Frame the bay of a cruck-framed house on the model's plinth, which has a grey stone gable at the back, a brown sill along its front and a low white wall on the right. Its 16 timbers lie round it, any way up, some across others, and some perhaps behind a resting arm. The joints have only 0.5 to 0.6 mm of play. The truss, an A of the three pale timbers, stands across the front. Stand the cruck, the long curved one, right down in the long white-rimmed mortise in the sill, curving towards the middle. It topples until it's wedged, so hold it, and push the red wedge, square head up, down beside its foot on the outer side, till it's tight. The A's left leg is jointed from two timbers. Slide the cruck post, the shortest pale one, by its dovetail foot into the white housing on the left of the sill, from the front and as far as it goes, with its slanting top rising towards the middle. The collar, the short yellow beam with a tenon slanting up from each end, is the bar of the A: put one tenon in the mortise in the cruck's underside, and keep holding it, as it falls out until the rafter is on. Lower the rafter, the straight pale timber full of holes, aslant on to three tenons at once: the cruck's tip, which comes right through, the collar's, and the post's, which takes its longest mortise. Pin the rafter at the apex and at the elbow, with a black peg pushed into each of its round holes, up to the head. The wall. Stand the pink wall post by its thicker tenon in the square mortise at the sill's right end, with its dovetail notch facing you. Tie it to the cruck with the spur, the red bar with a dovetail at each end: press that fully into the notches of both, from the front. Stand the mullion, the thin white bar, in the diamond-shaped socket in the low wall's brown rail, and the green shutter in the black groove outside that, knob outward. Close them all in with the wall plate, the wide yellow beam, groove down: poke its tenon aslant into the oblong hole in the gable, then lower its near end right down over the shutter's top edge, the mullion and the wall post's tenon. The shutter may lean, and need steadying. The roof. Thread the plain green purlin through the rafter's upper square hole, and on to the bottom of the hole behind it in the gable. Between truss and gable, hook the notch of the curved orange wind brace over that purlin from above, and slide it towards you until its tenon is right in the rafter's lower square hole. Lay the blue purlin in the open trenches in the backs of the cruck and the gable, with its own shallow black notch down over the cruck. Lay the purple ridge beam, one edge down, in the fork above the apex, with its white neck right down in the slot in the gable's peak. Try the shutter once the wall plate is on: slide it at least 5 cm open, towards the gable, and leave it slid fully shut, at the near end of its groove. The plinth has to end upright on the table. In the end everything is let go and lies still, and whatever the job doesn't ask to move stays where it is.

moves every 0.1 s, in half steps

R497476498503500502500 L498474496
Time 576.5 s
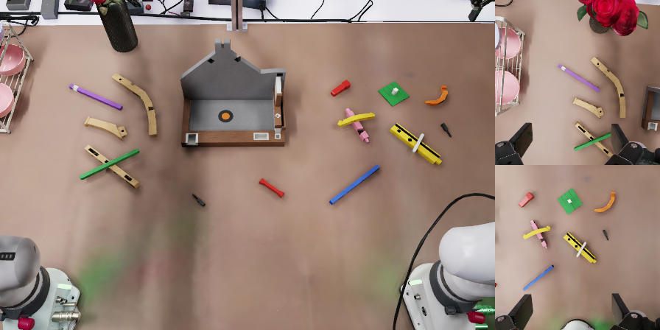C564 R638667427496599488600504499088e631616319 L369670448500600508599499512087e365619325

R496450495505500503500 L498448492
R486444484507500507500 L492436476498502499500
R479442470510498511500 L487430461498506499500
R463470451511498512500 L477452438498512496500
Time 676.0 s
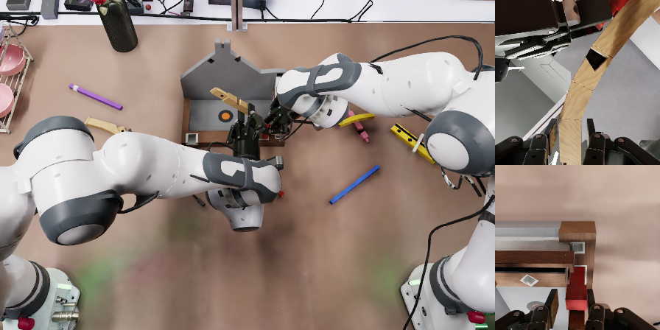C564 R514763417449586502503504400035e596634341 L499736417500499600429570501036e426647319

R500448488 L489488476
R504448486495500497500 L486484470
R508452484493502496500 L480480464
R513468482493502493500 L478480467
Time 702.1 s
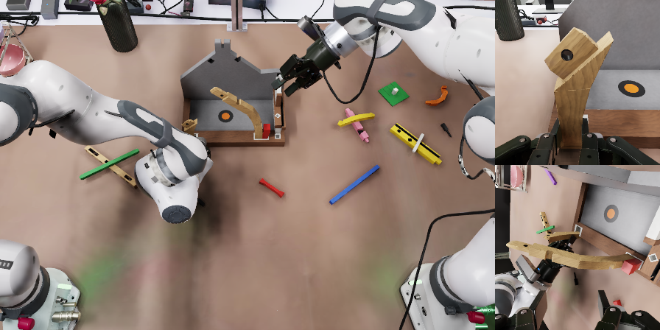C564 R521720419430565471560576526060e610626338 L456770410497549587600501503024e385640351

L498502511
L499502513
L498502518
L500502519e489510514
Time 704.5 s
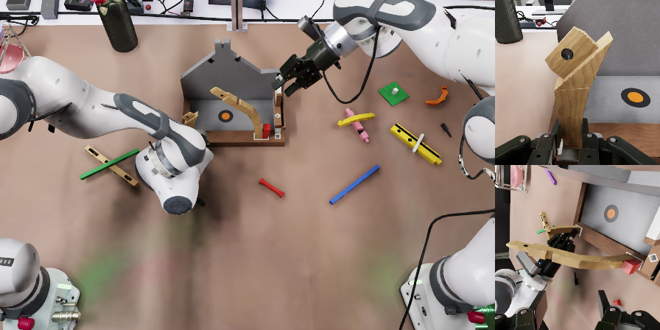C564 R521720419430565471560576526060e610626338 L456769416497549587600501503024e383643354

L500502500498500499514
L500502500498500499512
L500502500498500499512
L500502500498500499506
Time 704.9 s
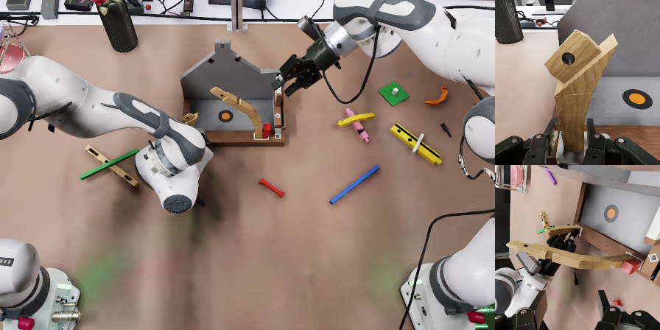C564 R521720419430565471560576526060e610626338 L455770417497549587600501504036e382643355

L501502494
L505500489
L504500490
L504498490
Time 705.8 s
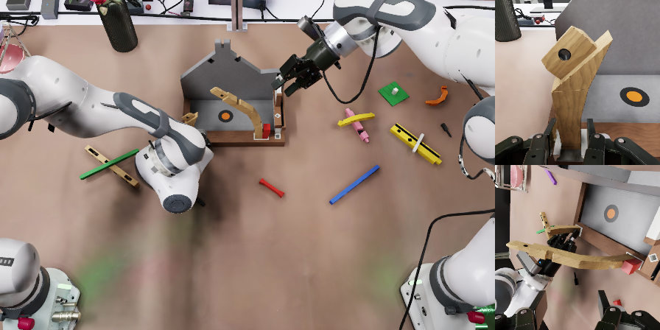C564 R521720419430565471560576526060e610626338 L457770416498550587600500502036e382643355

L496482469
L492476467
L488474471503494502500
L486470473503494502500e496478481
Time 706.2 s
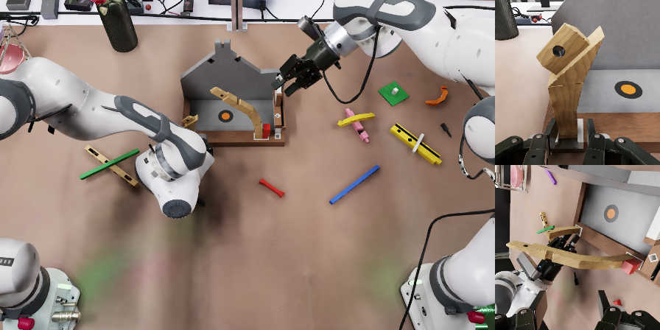C564 R521720419430565471560576526060e610626338 L458770412499550586600501501036e383642354

L486466473504494500500e495476478
L485466474503494499500
L484466476503494499500
L474468481502492501500
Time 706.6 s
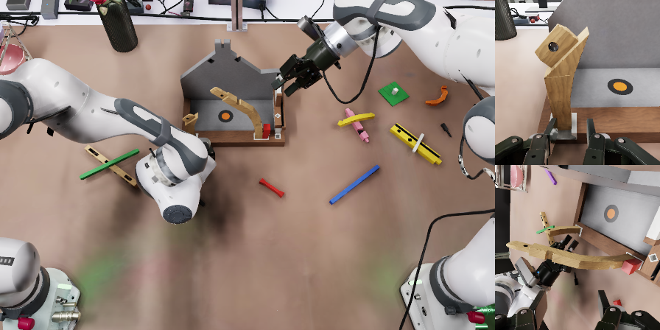C564 R521720419430565471560576526060e610626338 L460768408500551586600500500036e383642354

L470468484503492502500
L469470490503490502500
L469472493503490502500
L469474497503490502500
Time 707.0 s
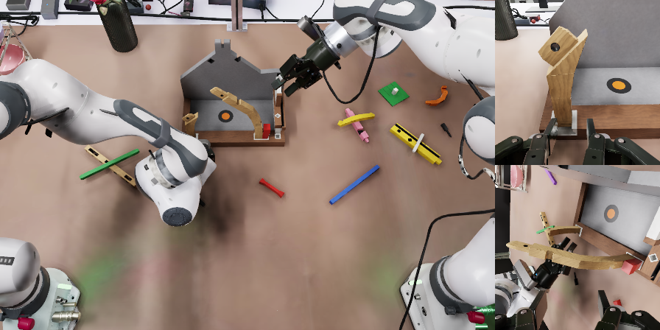C564 R521720419430565471560576526060e610626338 L460767406500551586600500500036e383640353

L469476500503492502500
L469478500503492502500
L471478501503492502500
L476478501504494500500
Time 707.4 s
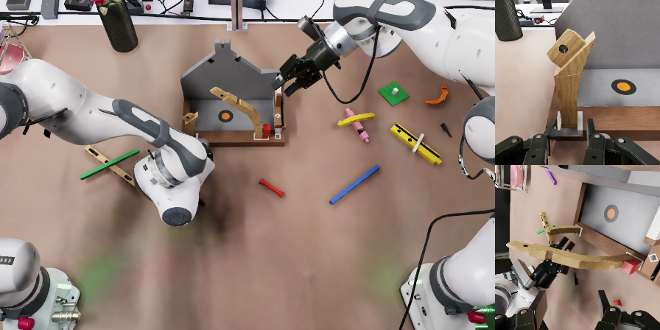C564 R521720419430565471560576526060e610626338 L458766406498550586600501502036e382639351

L486482500
L491490499
hold
hold
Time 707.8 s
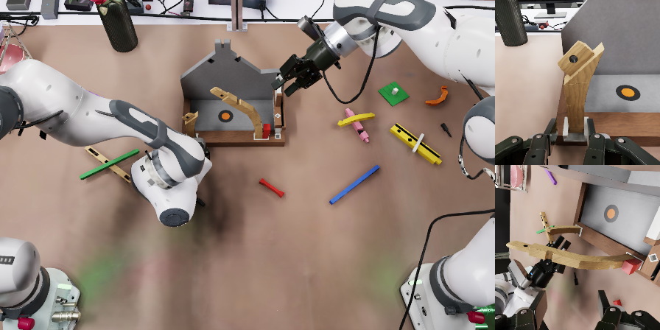C564 R521720419430565471560576526060e610626338 L456764406497549587600501503036e382637349

L503506499
L504506500
L504506500
L504506500
L504506500
L504506500
L504506500
L504506500
R506474499 L502486478
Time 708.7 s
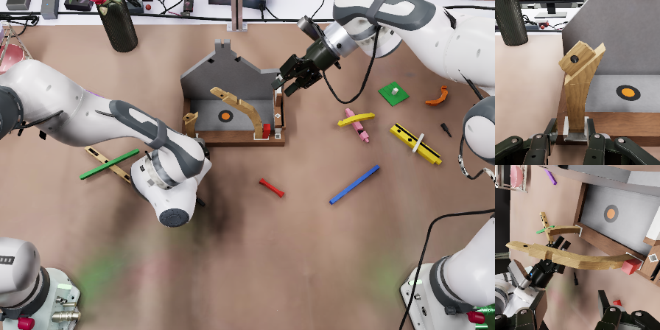C564 R521720419430565471560576526060e610626338 L456764406497549587600501503036e382636349

R512450500 L500468455
R533432497 L485442441493498507500
R556420490499500497500 L466416438493498515500
R582426483500504493500 L454412457490502524500
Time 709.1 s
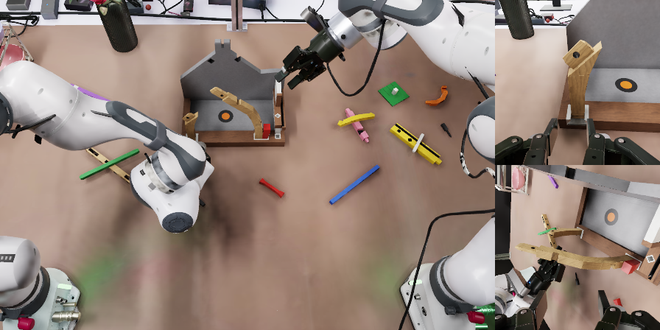C564 R525714422431566472561575527060e612625337 L456759397493554584600502507036e381632344

R598436479502506489500 L449420475487504532500
R601448474503508488500 L451434488484506533500
R605462464504508486500 L455448493481506533495
R605472460502510485500 L460456496478508531495
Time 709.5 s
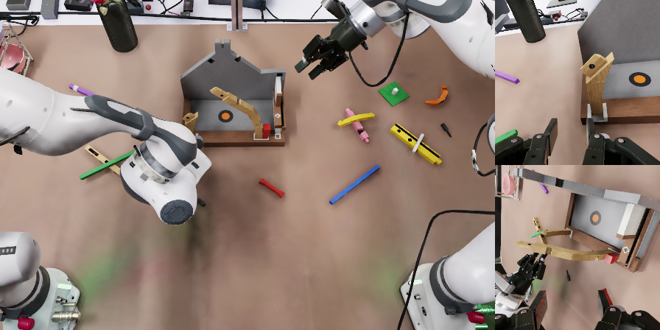C564 R538708424435572477567569526060e617621331 L449751394484560578598518506034e378623331

R608476459502510485500 L462460497478508531500
R579482460502508489500 L473468502486508522500
R581484461502508489500 L475468503486508519500
R584486463502508489500 L474470500483510520500
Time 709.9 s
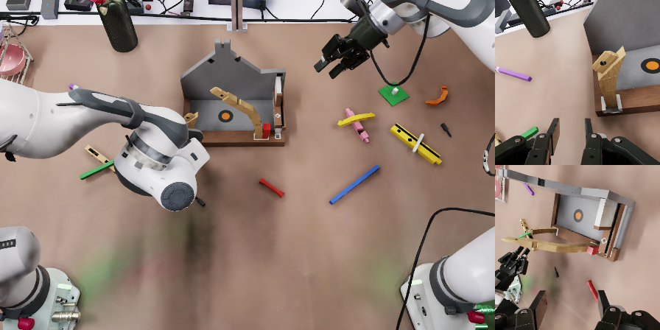C564 R550706423439577480573564524060e621618325 L445748392478567571596528503031e377619321

R598488465503510488500 L468466501478510524500
R577488468503508492500 L475468510488510519500
R580488467504510490500 L470464517492512521500
R583490465505510489500 L471464512490514520500
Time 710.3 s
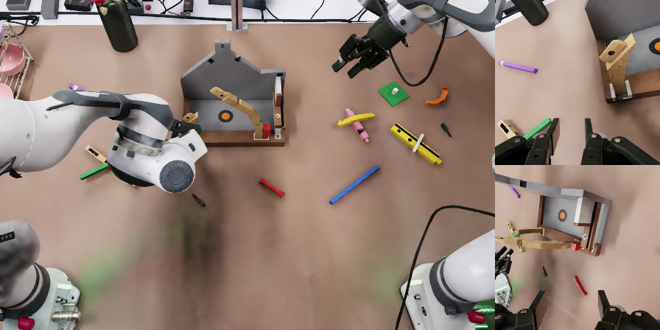C564 R562705423444581484578558522060e624617320 L441746391473574561593536496031e381616308

R595492465504510486500 L469464509483514523500
R573490466504508490500 L480462516490512515500
R575490467504510490500 L483462515488514511500
R580494467504510490500 L484466511482516510500
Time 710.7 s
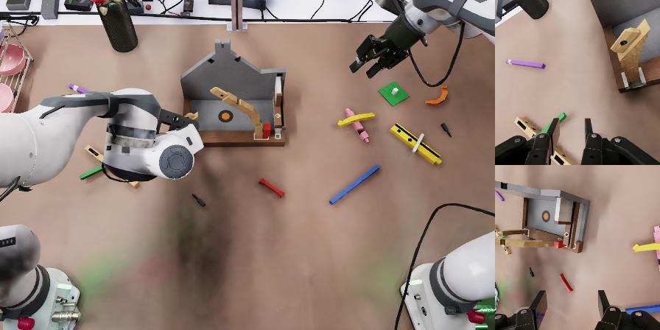C564 R574704422449585487583552520060e627616316 L436744391468578554589544490031e385616299

R591496468504510486500 L476466511476518511500
R570496468504508490500 L483468513486516508500
R572496468504510490500 L483468513484516507500
R578496466504510490500 L480468509481518504500
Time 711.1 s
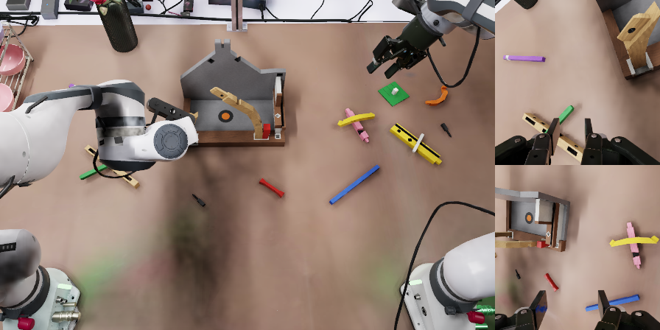C564 R586705422455589490587546517060e629615313 L432743391467583545587546480031e384616297

R591500468506512487500 L473468509475520506500
R568498467504508493500 L478468512485518505500
R571500466505508492500 L475468513485518502500
R575502467505510489500 L473470509482520503500
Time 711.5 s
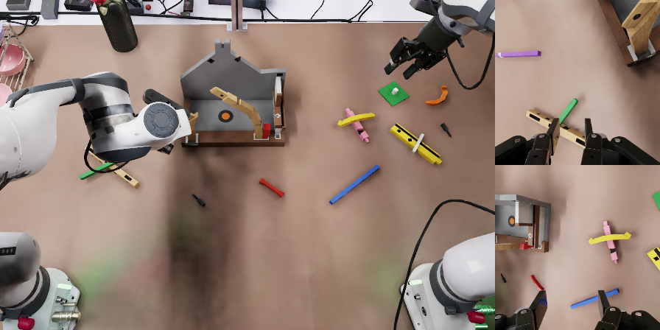C564 R598705422461592494591539513060e631614309 L428741391468588536584544469031e382615296

R587506467504510486500 L465470506477522502500
R563504467503508492500 L471472508485518502500
R566508466503508492500 L467474508483520501500
R572512468503510488500 L465474504481522500500
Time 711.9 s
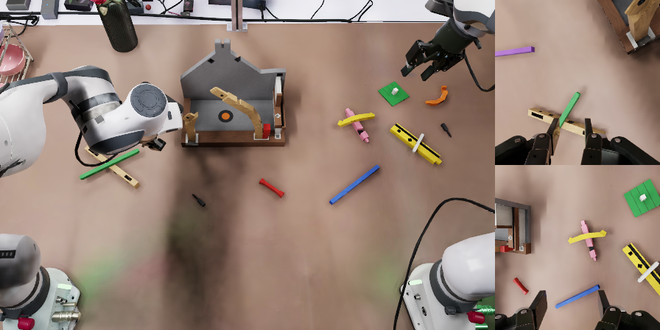C564 R609706422468595496594532509060e632614307 L424740391471592527582539458031e381615295

R583518469504512486500 L458474502478524498500
R584528468503510488500 L449476506474528493500
R582540467504508490500 L444478507471532489500
R561536467503506495500 L452480505479528489500
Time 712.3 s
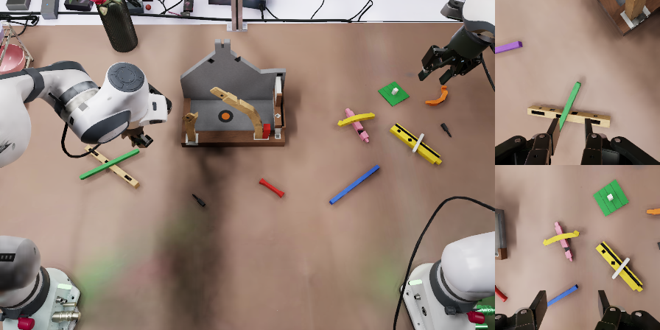C564 R623711421476597498597525504060e633614306 L418740392477596516578528444031e378615295

R539552468 L447486505481532486500
R524566470 L445492501479536480500
R513556472 L438502501481542474500
R507540474501494503500 L431508504484544469500
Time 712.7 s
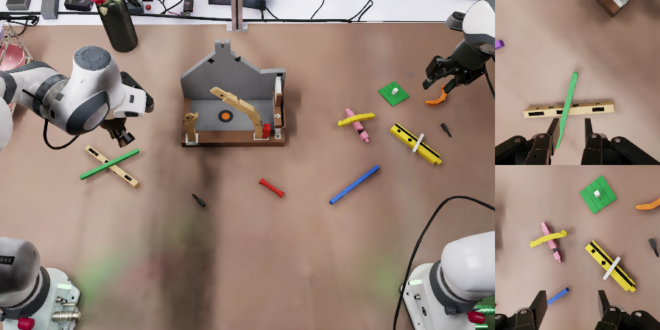C564 R627718420477597500597523501060e633614306 L409741391489599504570511429031e375614296

R504522479501494503500 L434528508492542467500
R501510484502494504500 L437544510500540467500
R501508487502494504500 L458536507506530475500
R501508484502494504500 L474546507507520485500
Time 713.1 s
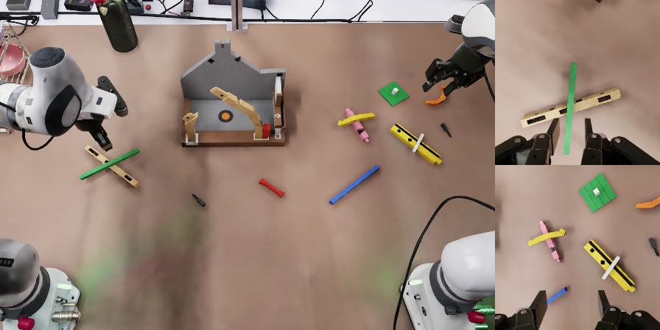C564 R628719419477597499597523502060e633614306 L399747391504600500558498419031e372614297

R500508486502494504500 L489550510507512493500
R496504488 L499554513506508494500
R492498490 L499552516505508496500
R490492494 L498540518505506496500
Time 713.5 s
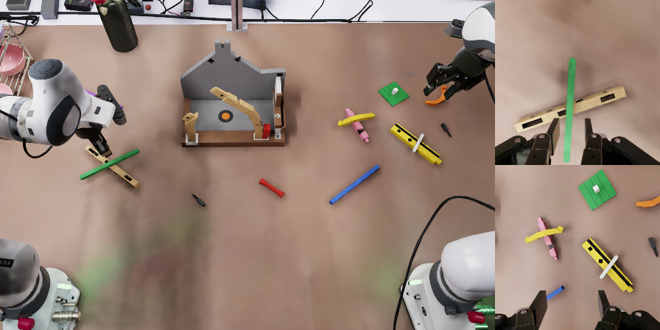C564 R629721418477597499597523504060e634614306 L398754390505600501557498418031e371614301

R489490495 L498532518505506496500
R489490498 L500526519505506496500
R490492496 L500524519507508497500
R494496499 L500522519507508497500
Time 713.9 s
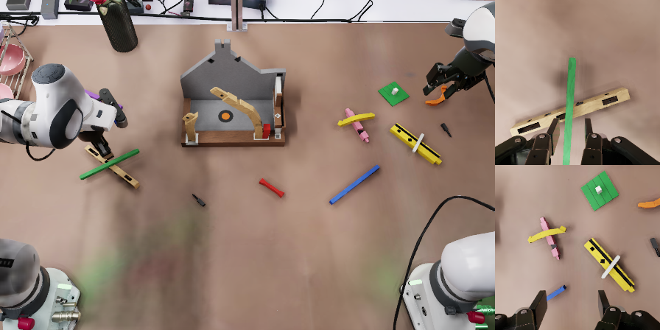C564 R628720417476597500597524505060e634614305 L398758391506600501557497418031e372614305

R496500500 L499522516506506499500
L499522516506506499500
L499522516506506499500
L499518516506506499500
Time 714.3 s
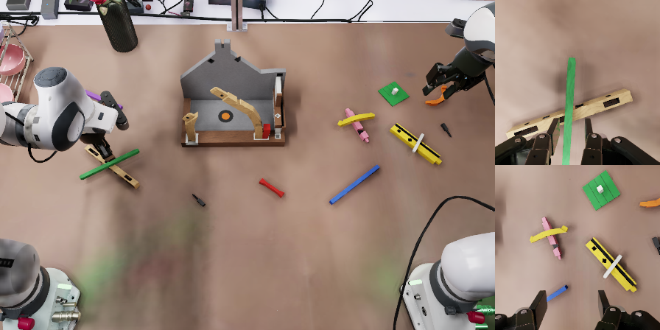C564 R627720417475597500597525505060e634614304 L398761391506600501557497418031e372615308

L499512516506506499500
L498506518506506499500
L498502518506506499500
L498500518507506500500
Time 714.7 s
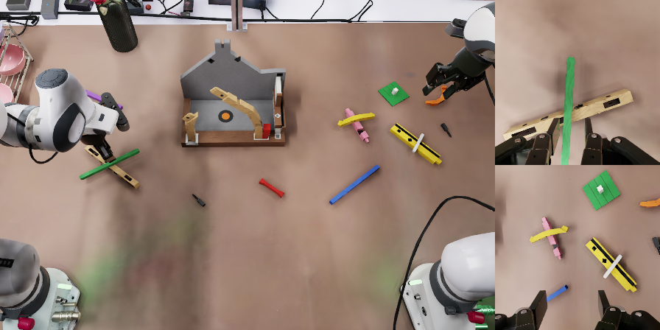C564 R627720417475597500597525505060e634614304 L398762391506600500557497418031e372615309

L498500518507506500500
L498502515506506499500
L496504510503506499500
L497504505
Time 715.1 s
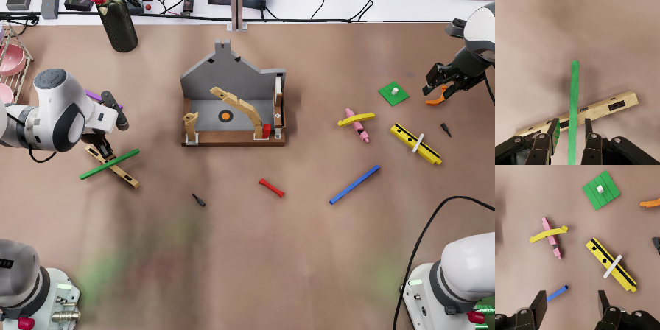C564 R627720417475597500597525505060e634614304 L398762392507600503555499416031e372615310

hold
hold
hold
hold
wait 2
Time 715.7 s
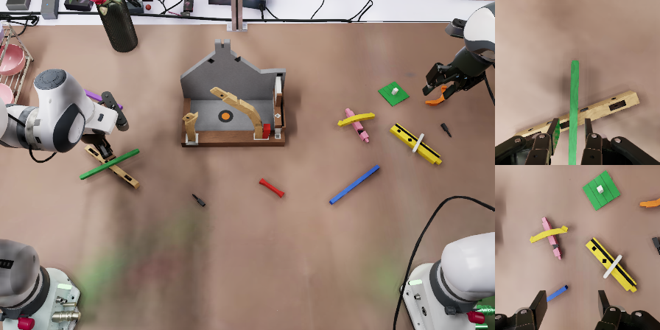C564 R627720417475597500597525505060e634614304 L398763392507600503554499416031e372615311

L502514501502502501513
L505530503502504501513
L506544501502504501513
L506552499499506502500
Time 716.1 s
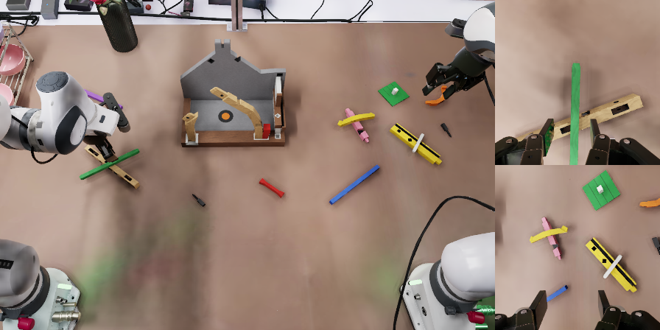C564 R627720417475597500597525505060e634614304 L399765393507600504554500416044e372616314

L504548498499506502500
L504540498
L504530500
L503518502
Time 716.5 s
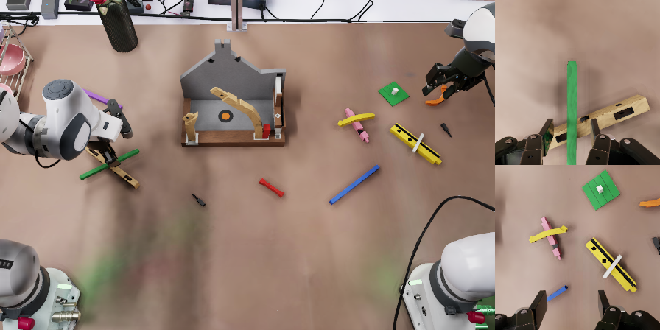C564 R627720417475597500597525505060e634614304 L399771393507600503552499415045e372618320

L502516504
L502516504
L502512504
L502512504
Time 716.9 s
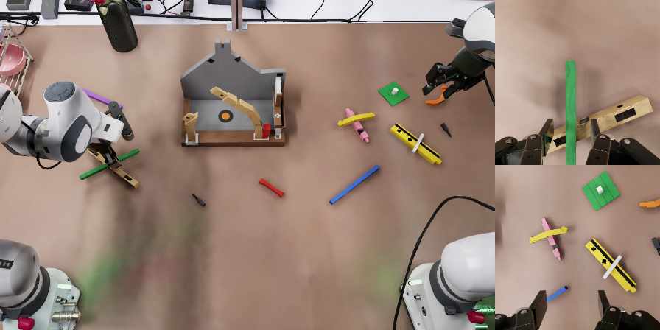C564 R627720417475597500597525505060e634614304 L399773392507600503551499414045e373618322

L502512504
L501510506
L501510506
L501508506
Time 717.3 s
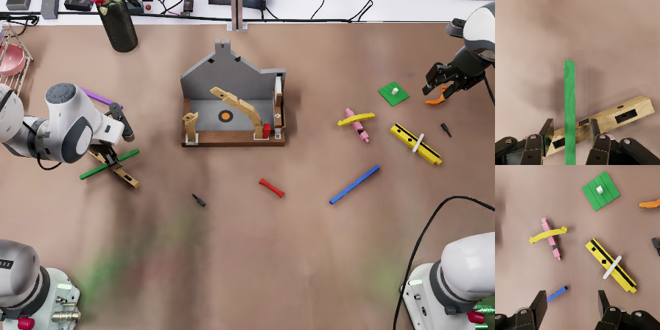C564 R627720418475597500597525505060e634614305 L399774392507600503551499414045e373619323

L501506506
L501504506
L501504506
L500502504
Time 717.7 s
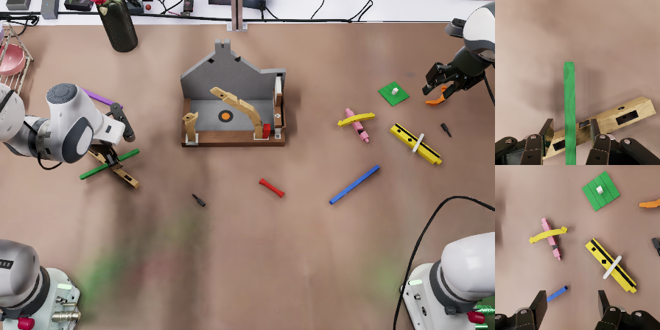C564 R627720418475597500597525505060e634614305 L400775393507600503551500414045e373619323

L501502503
hold
hold
L497500501500500500460
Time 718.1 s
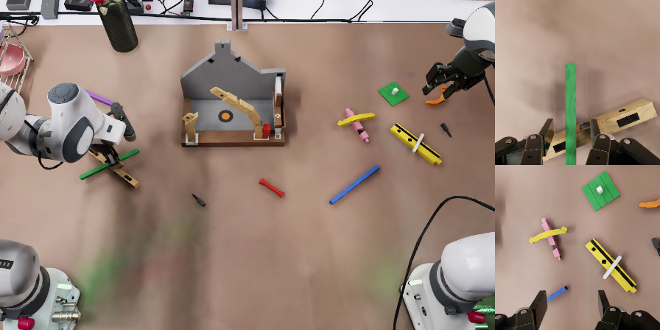C564 R627720418475597500597525505060e634614305 L400775393506600503551500414044e373619324

L497500501500500500460
L498500499500500500460
L501500498500500500472
L501500498500500500487
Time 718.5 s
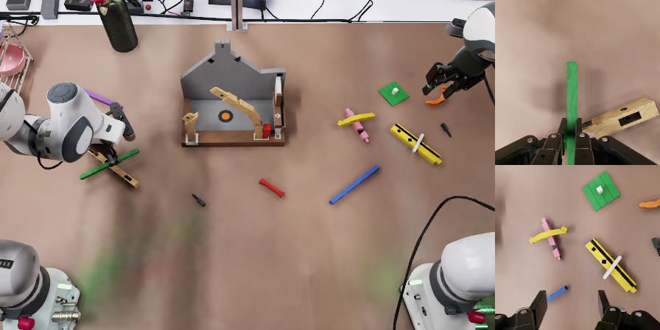C564 R627720418475597500597525505060e634614305 L399775393506600503552500414011e373619324

L503500499500500500488
L503500499500500500488
L503500499500500500488
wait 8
L500484500
L500468500
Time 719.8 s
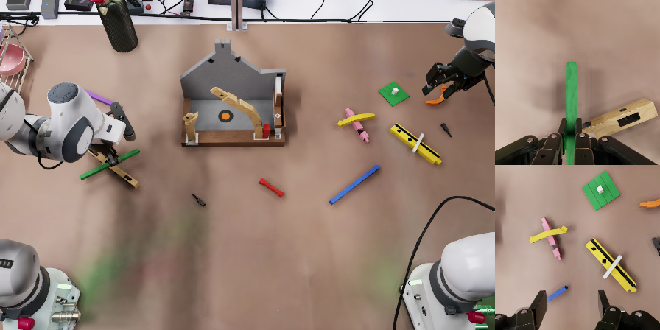C564 R627720417475597500597525505060e634614305 L400775393506600503552500414011e373619324

L498454499
L498440496
L493418493499506502490
L491398492499510502490
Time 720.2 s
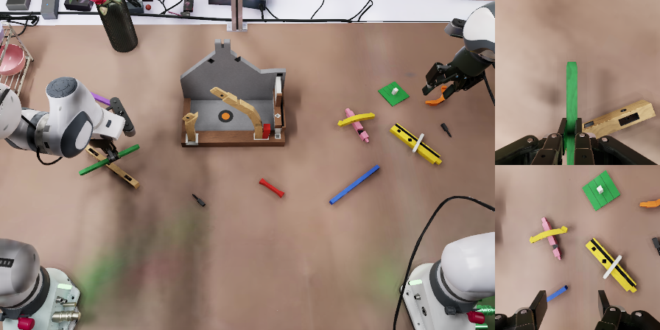C564 R627720417475597500597525505060e634614305 L400770395506600504551500414011e372618320

L478394501499516502490
L466394509499522502490
L450416523497524501490
L435436535497524501490
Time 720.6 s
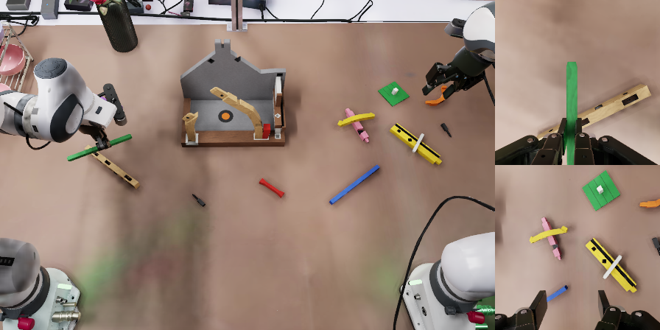C564 R627720417475597500597525505060e634614305 L395758399504600504543502410011e371615311

L440456535497520498490
L437472541496520500490
L435484544496520500490
L432492552494520501490
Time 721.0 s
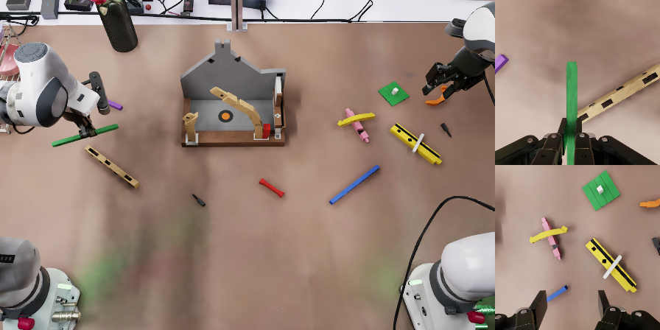C564 R627720417475597500597525505060e634614305 L385754406503600505536503407011e369615311

L449498539496516500490
L449506544493516500490
L447510547493518500490
L437510555493520500490
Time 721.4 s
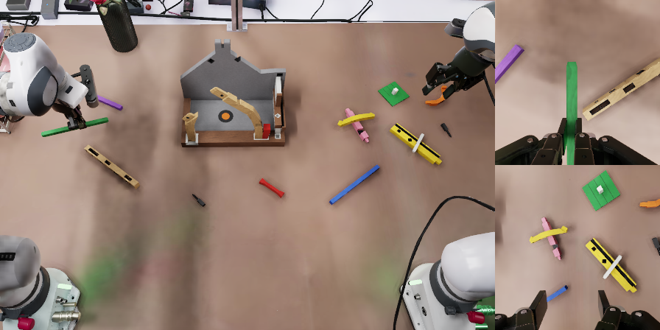C564 R627720417475597500597525505060e634614305 L376754413503600504531503405011e367617317

L451508545494518499490
L448512545496518500490
L447518547494520501490
L440520554494522501490
